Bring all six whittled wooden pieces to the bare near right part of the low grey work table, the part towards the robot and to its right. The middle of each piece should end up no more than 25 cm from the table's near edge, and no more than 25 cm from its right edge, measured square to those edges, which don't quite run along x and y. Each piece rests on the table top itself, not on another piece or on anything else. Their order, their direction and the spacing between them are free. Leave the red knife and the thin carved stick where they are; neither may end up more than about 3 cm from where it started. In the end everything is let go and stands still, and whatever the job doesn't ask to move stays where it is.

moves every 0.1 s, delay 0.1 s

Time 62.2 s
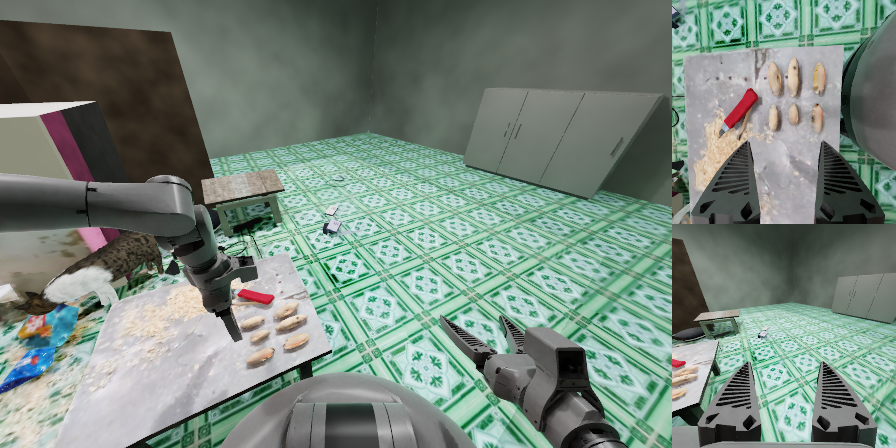C533 R572614329499537593600500501119e552566168 L427645348497599513544513411119e389512286 E500533

done
